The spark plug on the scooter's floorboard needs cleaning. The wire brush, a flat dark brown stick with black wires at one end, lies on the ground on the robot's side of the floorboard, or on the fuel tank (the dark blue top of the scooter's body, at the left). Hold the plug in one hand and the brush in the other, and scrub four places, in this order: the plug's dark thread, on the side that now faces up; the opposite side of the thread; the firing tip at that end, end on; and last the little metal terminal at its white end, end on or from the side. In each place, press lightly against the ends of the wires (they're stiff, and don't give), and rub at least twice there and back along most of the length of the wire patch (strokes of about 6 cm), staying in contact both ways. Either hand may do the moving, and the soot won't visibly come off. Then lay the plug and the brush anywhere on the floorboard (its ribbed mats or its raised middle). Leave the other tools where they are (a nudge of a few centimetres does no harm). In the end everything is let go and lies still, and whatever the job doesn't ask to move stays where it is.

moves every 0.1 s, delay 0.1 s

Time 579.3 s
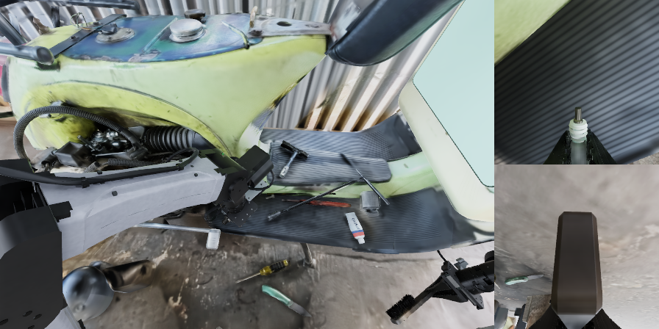C552 R632674266449585484546512412011 L489627312500598521574514434011

R510486502503504495490 L509467497503500496490
R511489503503503496490 L509467499503499495490
R511492503503503496490 L509467499504499495490
R511493503502502496490 L509468499504499495490
R511493503502502496490 L509468499504500495490
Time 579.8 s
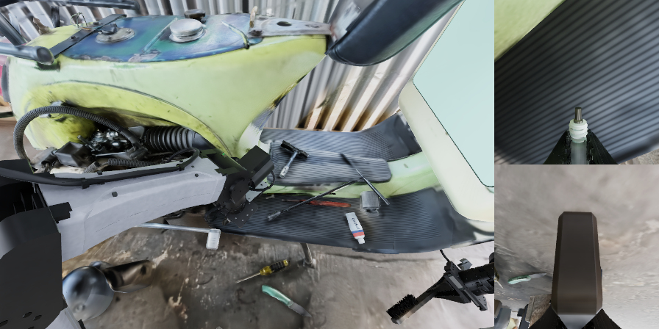C552 R632672266449585486545512411011 L489627312500598521574514434011

R511493503502502496490 L508471500503500496490
R510493503502502496490 L505482500502500497490
R508495502502502497490 L501495498
R504498502 L498504497
L499505497
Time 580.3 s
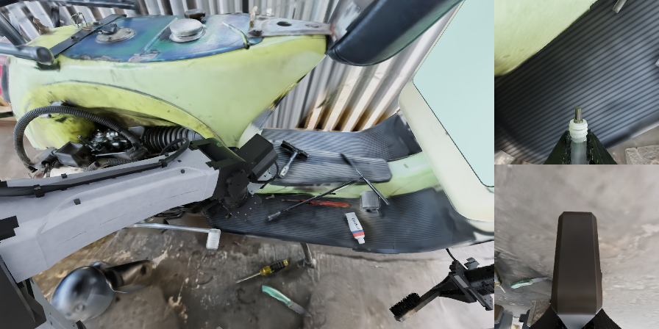C552 R634670267452587488544512411011 L492618312504597525575513435011

L499505498
L500505498
L500505498
L500504499
L499504499
L499504499
L499504499
L500503499
hold
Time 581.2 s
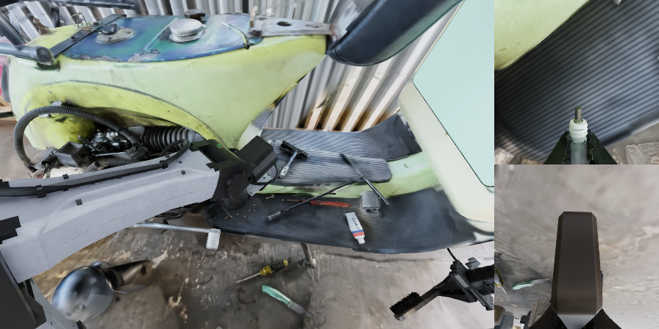C552 R635670267452587489543512411011 L491619312503597524575514435011

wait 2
R497488496500502500490 L504499499502497498490
R495475493501504499490 L508497499505494495490
R494461491502507497490 L513494499508492492490
R496452491504509495490 L517487502511490489490
R495450491504509495490 L519479507514488487490
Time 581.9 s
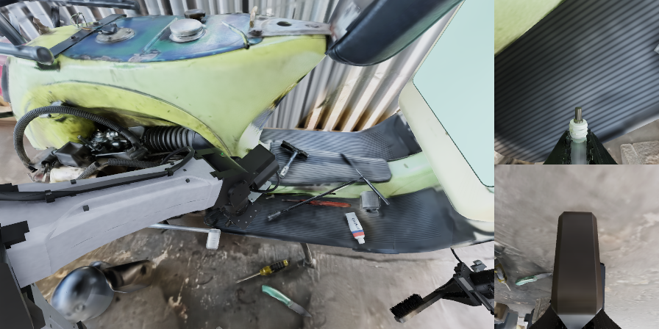C552 R633663265454588492540513409011 L492622308503597523577512437011

R489452490503510497490 L519475511516487486490
R484454490502510498490 L519476512517486486490
R481456490502510499490 L517479512516486486490
R480455491502511499490 L518479513517485486490
R480455492503512498490 L518477514517485485490
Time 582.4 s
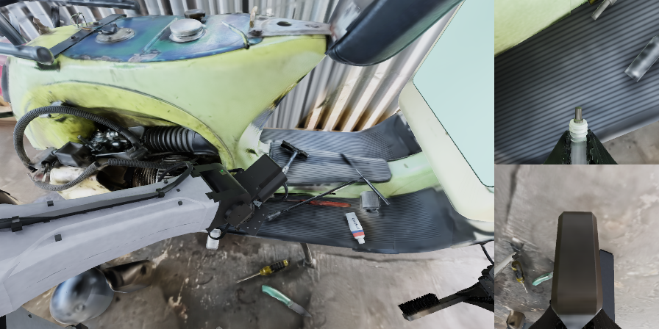C552 R630646262462593502530515406011 L497619307511593535585509448011

R480458493503511499490 L517476514517486486490
R479458494503512498490 L517474514518485485490
R478458496503512498490 L517474515518484484490
R478462496503512498490 L515474515517485485490
R478461498503512497490 L515474516517485484490
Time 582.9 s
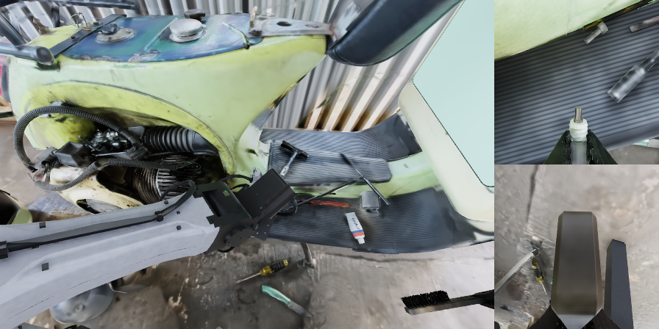C552 R624629260471595512519518403011 L502617306515587548592506461011

R477461499504512497490 L514473516518484484490
R478463500504512497490 L513473515517485484490
R476462502504511496490 L513473514518485484490
R475463503505511496490 L512472514518484483490
R475464503505510496490 L511472514518484483490
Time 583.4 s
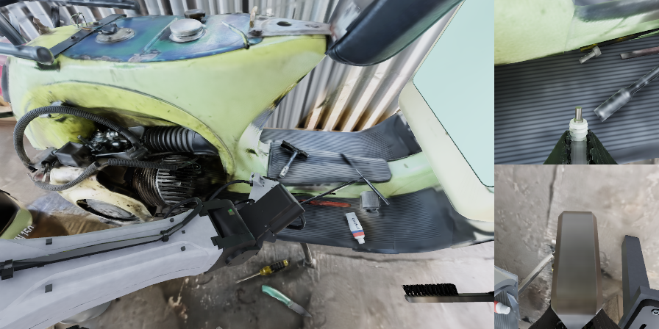C552 R618614260484596521507522403011 L505616307517579560596500473011

R472465505506508495490 L510472514518484482490
R470465506506507493490 L509473514518483482490
R472467507506506492490 L507474513517484483490
R471468507507505491490 L507474512517484482490
R471468507508505490490 L506476512517483482490
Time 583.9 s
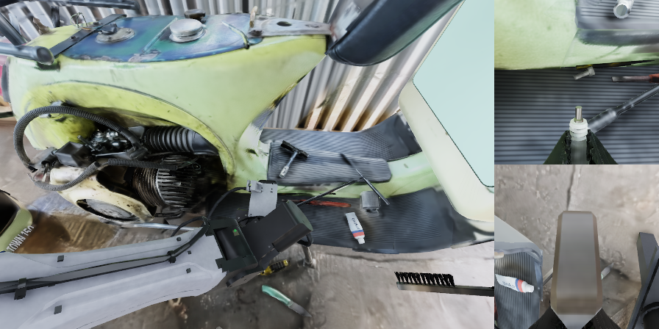C552 R607601260497596529502529404011 L507614307517568571599490486011

R476471507508504490490 L504478511516484483490
R478472507507504491490 L504479511517483482490
R481472507506504492490 L503483511518481481490
R485474509503505494490 L502485511519480480490
R489476509501507496490 L502487511519479480490
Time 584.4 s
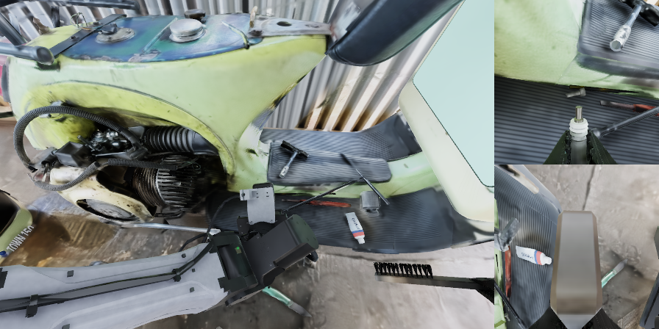C552 R592592263502593538507538408011 L509610307516554582597475498011

R493481510498509497490 L500488511519479480490
R495483512497511498490 L500486511520479479490
R495487516494511498490 L499485510520479479490
R496489520493512497490 L499485509520479479490
R492493524493511495490 L498486508520478479490
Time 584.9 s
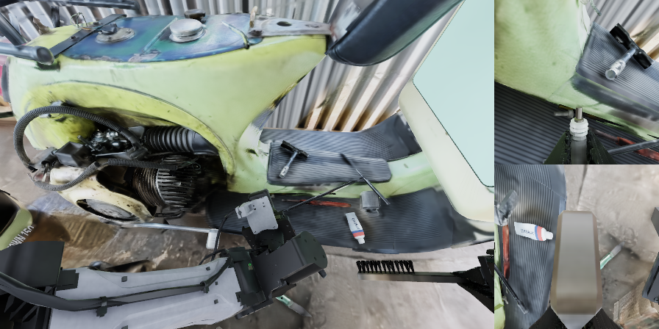C552 R582589265498595530507530405011 L510610309508537593590457510011

R489496526494510494490 L498486507520478478490
R484500529496507492490 L498485506519479479490
R481502533498505492490 L499482505519480478490
R483501533501504492490 L501480504517483480490
R484498543505501492490 L501482503516484481490
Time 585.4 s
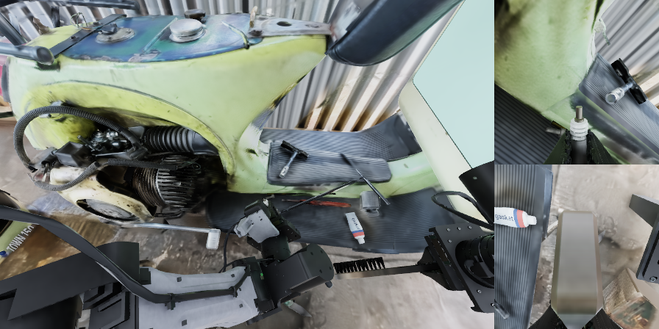C552 R573592269500599512509512401011 L509610309496522598580442516011

R484497551507497492490 L500485502514485483490
R482496556508493491490 L499488501514484483490
R483495561508491491490 L499489501511487486490
R485494563509489490490 L499490500508490489490
R486493564509488490490 L498491500506493493490
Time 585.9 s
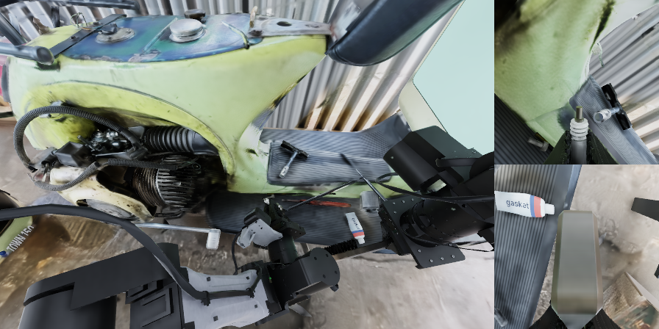C552 R565596280507600505515503401011 L510609310486510599568428517011

R484493559509486490490 L499492501504494494490
R484492552509487491490 L500494500504495496490
R485492544509488492490 L500496500503495498490
R488492539509490493490 L500498500502496499490
R491493533508491494490
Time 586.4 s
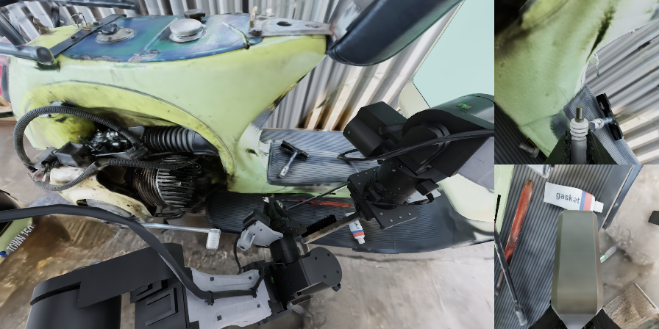C552 R558596295513599507527503404011 L510607310482507598562424516011

R490493528508493494490
R490492524507494495490
R489492522507495495490 L500502500
R491492520507496496490 L500502500
R492493518507496495490 L500502500
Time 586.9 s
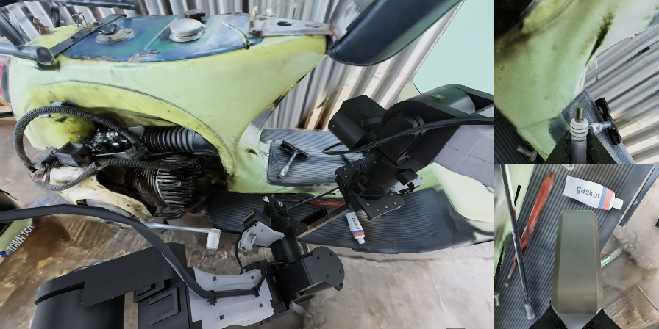C552 R553595300514599509533504406011 L510606310480505598561423517011

R492493517506497495490
R492493517506498495490
R495493516506499496490
R499494513505499496490
R501494513505499496490
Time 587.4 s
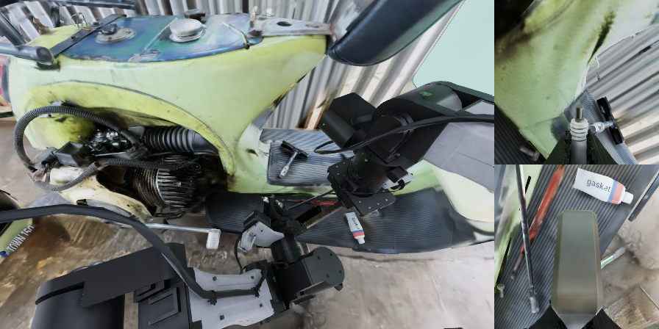C552 R550595301514598511536505407011 L509606310480506598562424517011

R501494513505499496490
R501494513505499495490
R501494513505499496490
R501496511504499496490
R501499507503500497490
R500500504
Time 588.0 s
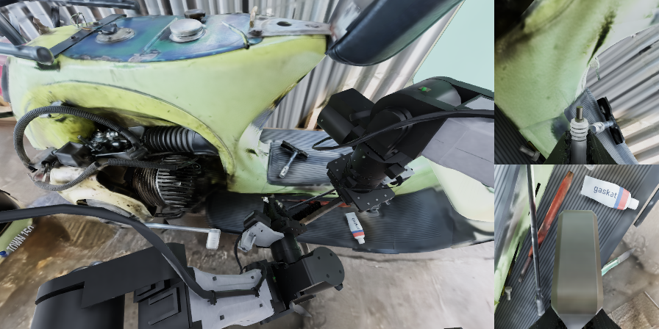C552 R551594304516598514536507407011 L509606309480506598562424517011

R500500503
R499499502
R499500502
R499500502
R499500502
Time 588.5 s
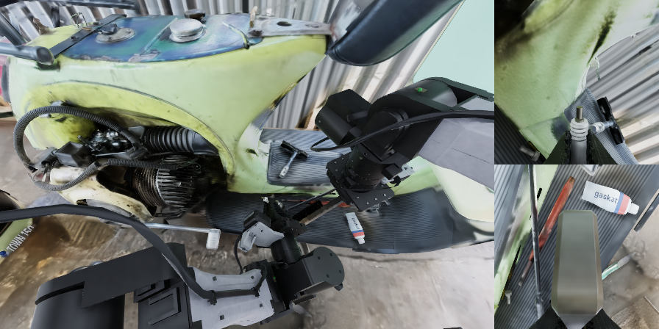C552 R551594304518597515537507407011 L509606309480506598562424517011

R499500502
hold
hold
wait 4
L512505495502500498490
L523511490504500497490
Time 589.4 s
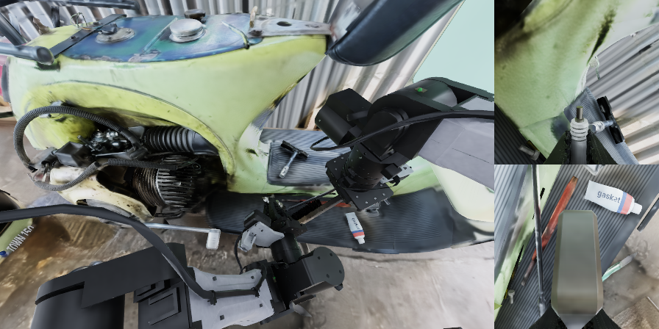C552 R551594305518597516537508407011 L510606310480506598562424517011

L523511487503501498490
L513507485
L502498489502499500490
R498500502 L501497491
R498499503 L507492495501499500490
